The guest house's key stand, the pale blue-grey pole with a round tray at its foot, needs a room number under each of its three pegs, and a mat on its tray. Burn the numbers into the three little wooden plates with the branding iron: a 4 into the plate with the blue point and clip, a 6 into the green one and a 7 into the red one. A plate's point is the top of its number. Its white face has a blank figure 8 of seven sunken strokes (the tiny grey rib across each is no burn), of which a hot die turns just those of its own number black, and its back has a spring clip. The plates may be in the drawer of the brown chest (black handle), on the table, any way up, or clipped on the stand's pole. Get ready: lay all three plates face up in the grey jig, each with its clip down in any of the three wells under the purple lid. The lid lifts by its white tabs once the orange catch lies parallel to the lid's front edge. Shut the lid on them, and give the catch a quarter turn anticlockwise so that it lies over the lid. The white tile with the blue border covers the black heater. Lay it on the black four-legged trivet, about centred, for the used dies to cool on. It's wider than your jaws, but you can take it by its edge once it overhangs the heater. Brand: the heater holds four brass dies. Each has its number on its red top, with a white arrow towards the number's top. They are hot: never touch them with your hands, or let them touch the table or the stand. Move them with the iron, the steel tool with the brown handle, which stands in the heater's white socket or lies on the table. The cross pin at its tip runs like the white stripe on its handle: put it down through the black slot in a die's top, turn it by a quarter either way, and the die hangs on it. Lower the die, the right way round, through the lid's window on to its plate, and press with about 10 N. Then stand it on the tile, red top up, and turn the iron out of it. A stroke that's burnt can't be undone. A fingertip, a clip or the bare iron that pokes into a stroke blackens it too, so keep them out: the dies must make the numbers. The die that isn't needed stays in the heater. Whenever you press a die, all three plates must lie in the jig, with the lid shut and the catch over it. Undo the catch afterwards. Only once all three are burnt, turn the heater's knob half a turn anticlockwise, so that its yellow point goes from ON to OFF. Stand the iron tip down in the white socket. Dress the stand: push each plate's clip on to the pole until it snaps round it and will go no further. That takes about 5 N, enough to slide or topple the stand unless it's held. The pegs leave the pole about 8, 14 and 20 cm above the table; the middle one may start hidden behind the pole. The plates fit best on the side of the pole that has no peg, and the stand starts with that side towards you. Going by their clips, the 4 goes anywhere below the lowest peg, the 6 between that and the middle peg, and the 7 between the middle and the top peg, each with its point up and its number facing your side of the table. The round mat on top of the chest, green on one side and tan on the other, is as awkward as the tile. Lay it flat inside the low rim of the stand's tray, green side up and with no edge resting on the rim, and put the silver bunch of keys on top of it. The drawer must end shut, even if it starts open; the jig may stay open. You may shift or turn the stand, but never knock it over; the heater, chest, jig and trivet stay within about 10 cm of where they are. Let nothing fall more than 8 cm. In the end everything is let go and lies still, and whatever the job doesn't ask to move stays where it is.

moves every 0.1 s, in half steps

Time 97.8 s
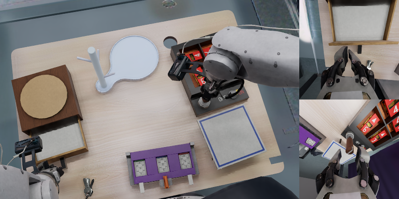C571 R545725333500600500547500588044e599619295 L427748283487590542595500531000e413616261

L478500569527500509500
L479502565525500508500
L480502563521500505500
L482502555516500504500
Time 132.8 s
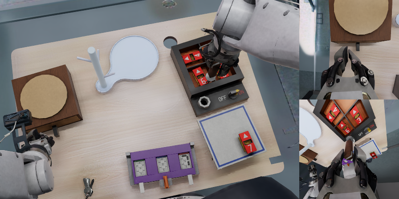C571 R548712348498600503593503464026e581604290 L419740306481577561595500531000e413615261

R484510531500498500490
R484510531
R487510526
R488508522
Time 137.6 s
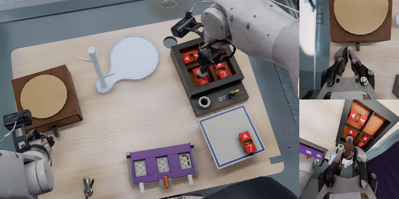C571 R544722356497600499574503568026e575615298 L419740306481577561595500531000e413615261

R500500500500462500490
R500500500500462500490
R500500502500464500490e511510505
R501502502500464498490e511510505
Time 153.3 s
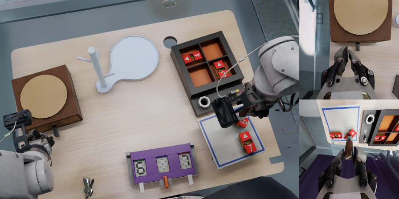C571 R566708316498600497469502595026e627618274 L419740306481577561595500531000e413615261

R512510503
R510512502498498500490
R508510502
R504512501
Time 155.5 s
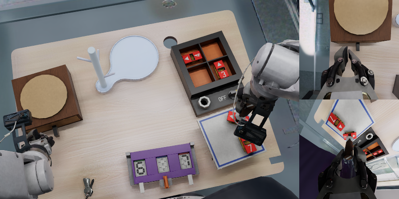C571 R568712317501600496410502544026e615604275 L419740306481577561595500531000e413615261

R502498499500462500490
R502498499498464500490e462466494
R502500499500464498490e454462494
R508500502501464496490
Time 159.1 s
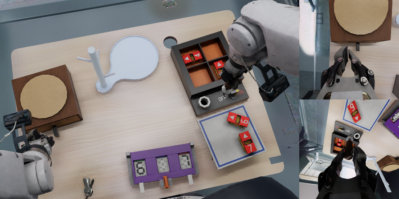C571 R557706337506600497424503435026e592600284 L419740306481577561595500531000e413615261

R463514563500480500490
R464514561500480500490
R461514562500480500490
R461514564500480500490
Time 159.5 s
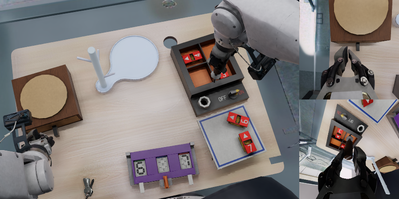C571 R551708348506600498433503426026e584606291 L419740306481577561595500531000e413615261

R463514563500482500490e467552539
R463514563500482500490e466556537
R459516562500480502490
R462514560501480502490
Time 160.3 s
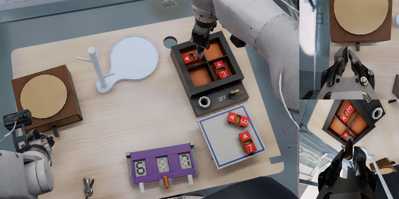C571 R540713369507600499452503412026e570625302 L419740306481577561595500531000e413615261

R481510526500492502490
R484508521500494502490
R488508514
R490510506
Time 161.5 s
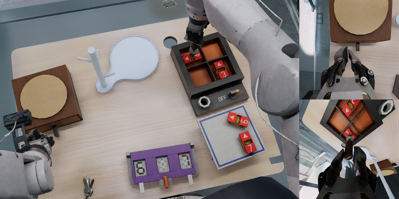C571 R537718374507600500457503410026e564635304 L419740306481577561595500531000e413615261

hold
R499504498
R500506498
R502510499500500502490
R502512499
R504516499
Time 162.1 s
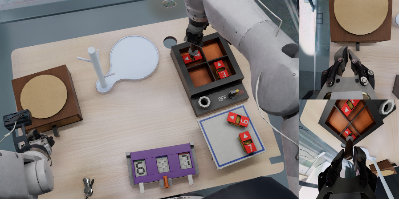C571 R537720374506600500457502410026e564636304 L419740306481577561595500531000e413615261

R502516499
R502510500
R502508500
R502510500
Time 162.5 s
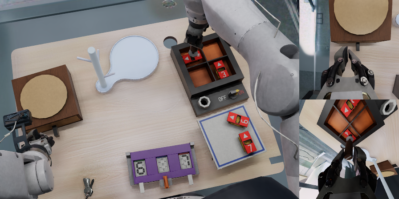C571 R537722373506600500457502410026e564637304 L419740306481577561595500531000e413615261

R500508500
hold
hold
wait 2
R502500500500518500490
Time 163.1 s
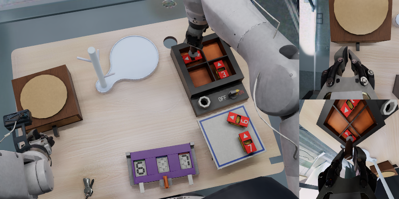C571 R537722374506600500455502411026e564638304 L419740306481577561595500531000e413615261

R502500500500534500490
R500500500500538500490
R498500500500538500490
R498500500500538500490
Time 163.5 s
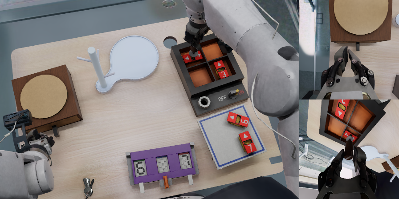C571 R538722374506600499434503425026e564639304 L419740306481577561595500531000e413615261

R500502500500536502490
R500502500500536502490
R500500500500538502490
R498500500500538500490
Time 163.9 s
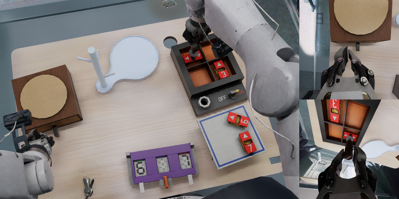C571 R538722374505600497416503446026e563641304 L419740306481577561595500531000e413615261

R499500498500538500490
R499500498500538502490
R500500500500538502490
R500500500500538502490
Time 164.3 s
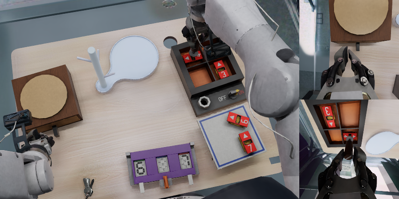C571 R538722374504600496403503475026e563642305 L419740306481577561595500531000e413615261

R500502500500538502490
R500500498500538502490
R500500498500538500490
R500500498500538500490
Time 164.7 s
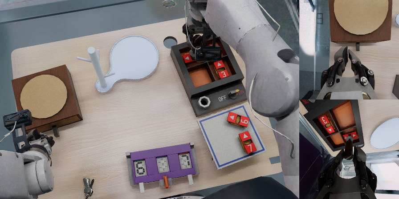C571 R538722374503600495400503500026e564642305 L419740306481577561595500531000e413615261

R500500500500538502490
R500500500500538502490
R500500500500538502490
R500500500500538502490
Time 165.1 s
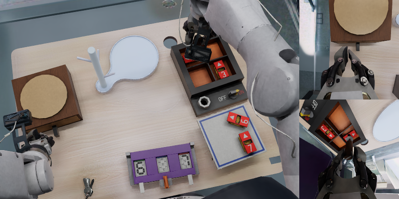C571 R538722374501600495404503528026e564642305 L419740306481577561595500531000e413615261

R500500500500538502490
R500500500500520500490
hold
hold
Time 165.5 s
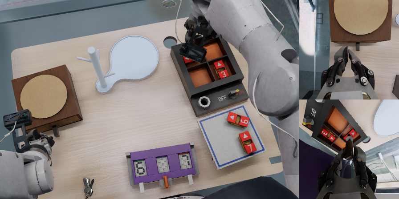C571 R538722374500600494410503543026e565643305 L419740306481577561595500531000e413615261

hold
R499500498500506502490
R500498498497514503490
R500496498497510503490
R500494502
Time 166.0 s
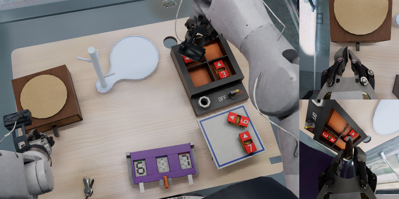C571 R538722373499600493413502548026e565643305 L419740306481577561595500531000e413615261

R500490500
R500486500
R500482502
R500482502
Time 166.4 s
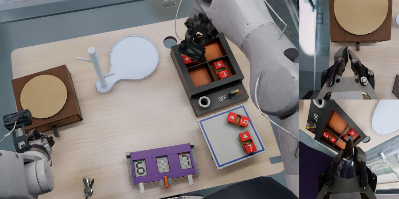C571 R538720373498600493413502548026e565642305 L419740306481577561595500531000e413615261

R501488502e495484497
R501494502e494486499
R507496504
R501496502
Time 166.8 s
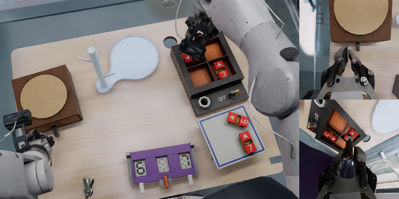C571 R538719373499600493413502549026e564640305 L419740306481577561595500531000e413615261

hold
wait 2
R500472500
R500444498
R494446474504500501490
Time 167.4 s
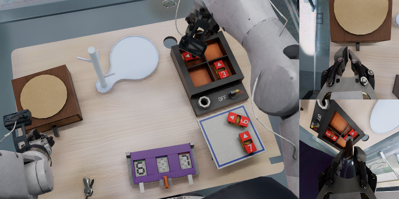C571 R538713373499600494413502549026e566635304 L419740306481577561595500531000e413615261

R489466446
R483478436499496504490
R479484435501496504490e533432475
R482492432503500503490e528432472
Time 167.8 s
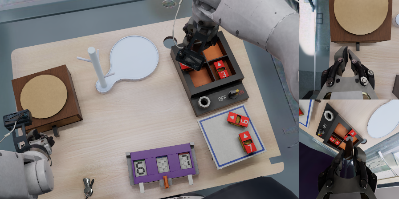C571 R535710363496600495413499549026e575622301 L419740306481577561595500531000e413615261

R492494426
R498496452502498499490
R490496452
R485496438503500503490e507454471
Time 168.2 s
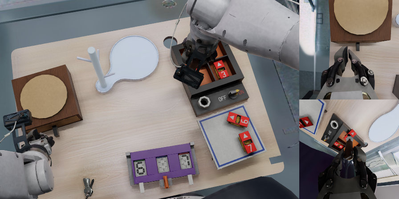C571 R533710349496600498413498549026e580612296 L419740306481577561595500531000e413615261

R482496425e503446464
R497496454
R495496455504498501490
R488496441e489454464
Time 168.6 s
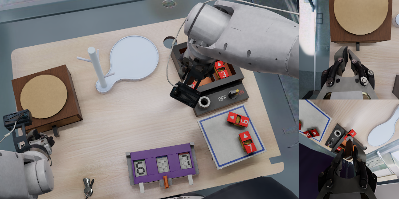C571 R531709340495600500413496549026e580605291 L419740306481577561595500531000e413615261

R484496424501498502490e478446455
R497496456
R499498456502500499490
R490498444504502501490e479462460
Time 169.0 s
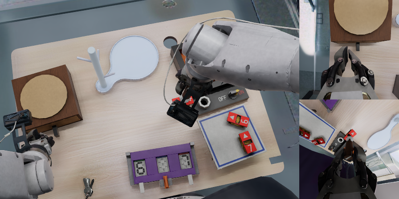C571 R528709327493600501413494549026e577597284 L419740306481577561595500531000e413615261

R486498426504500501490e475458454
R489496431504506499490
R487496431502512500490
R489496454502506500490
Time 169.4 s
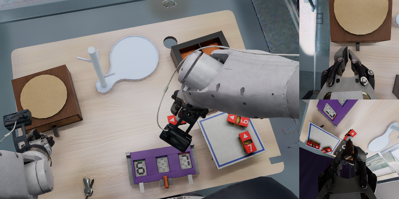C571 R525709314493600503416492554026e573590276 L419740306481577561595500531000e413615261

R492496467502514500490
R488496468499526504490
R490498466498530501490
R490498473500536502490
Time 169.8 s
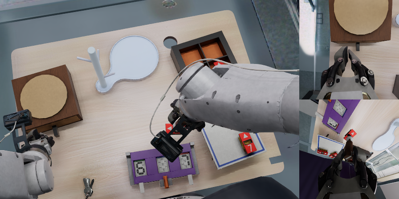C571 R522709306491600503429492570026e569587270 L419740306481577561595500531000e413615261

R489498477500536502490
R492498475498534501490
R491498477497534503490e492492483
R491498477497536503490e496494484
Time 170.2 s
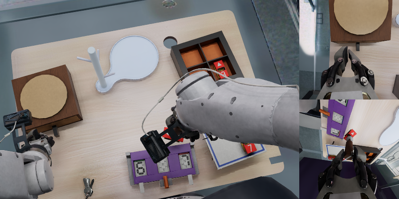C571 R520708302490599503452492587026e565585265 L419740306481577561595500531000e413615261

R490498475497536503490
R490498475498534501490
R490498475498536501490
R490498475497536503490e508496494
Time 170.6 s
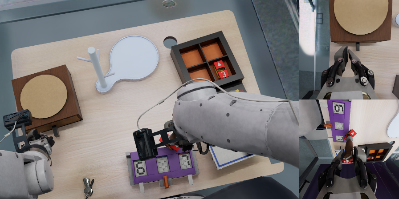C571 R518708297489599504478493597026e562584262 L419740306481577561595500531000e413615261

R492498475495534503490e514498502
R488498472495534503490
R488498474496536501490
R489498477496534501490e506500501
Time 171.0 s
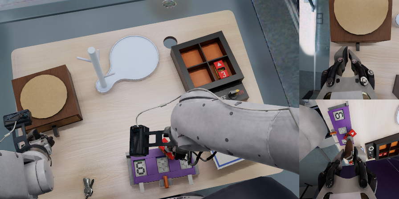C571 R517708292488599504502497600026e563583261 L419740306481577561595500531000e413615261

R489500479496534499490e510502511
R487500476494536500490
R487502478492534498490
R488502481495534497490
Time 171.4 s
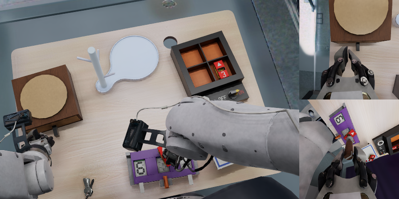C571 R514708288491600503533501595026e563584262 L419740306481577561595500531000e413615261

R486502482495536497490
R487500480495536497490e504506516
R487506484497530497490e506510524
R488512482496522499490
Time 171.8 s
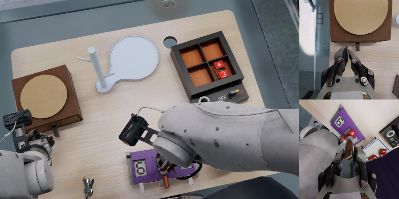C571 R513709285494600502555502583026e562585264 L419740306481577561595500531000e413615261

R492510490498512500490
R497510495
R496512499
R499514498e503510521
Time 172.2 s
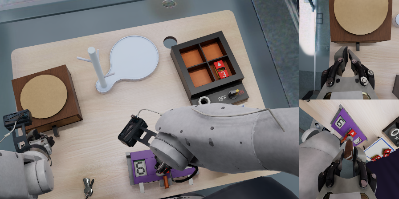C571 R512711284494600502558502582026e561586265 L419740306481577561595500531000e413615261

R500514498e506512524
R497514495
R499508498
hold
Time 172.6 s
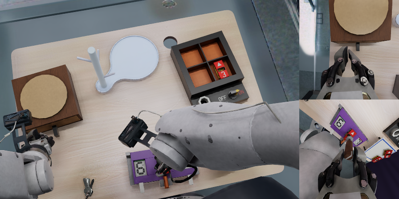C571 R512714284494600502558502582026e561588269 L419740306481577561595500531000e413615261

hold
hold
R498500500498502500490
R496500501
R498504501499502498490
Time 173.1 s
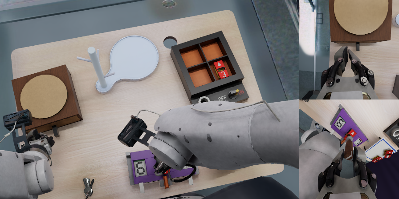C571 R511714284494600501558503581026e561588269 L419740306481577561595500531000e413615261

R500508502
R500510500
R500508500e506510518
R500508500e507510520
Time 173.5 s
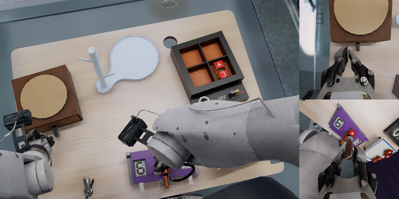C571 R512716285496600501559502581026e560589271 L419740306481577561595500531000e413615261

R497510497
R497510497
R498512500
R500512500
